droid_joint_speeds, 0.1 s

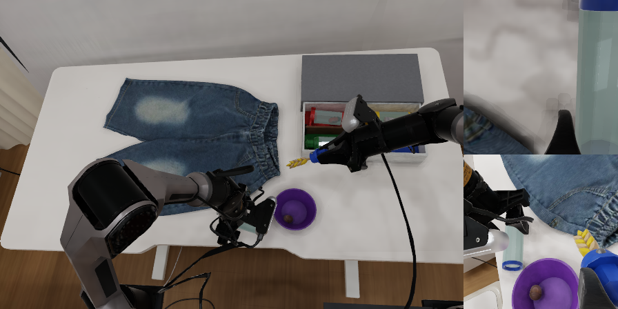R joints 6 113 -58 71 62 -105, 318 -87 162, -3 83 -56, 86 -26 -43, 21. L joints -44 114 -45 3 26 60, 200 117 25, -1 1 -100, -96 28 2, 54. Camera 1 1 856, 41 15 -90, 5 -99 -14

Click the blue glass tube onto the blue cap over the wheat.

[0.00, 0.00, 0.00, 0.00, 0.00, 0.00, 1.00, 0.00, 0.00, 0.00, 0.00, -0.01, 0.00, 0.45]
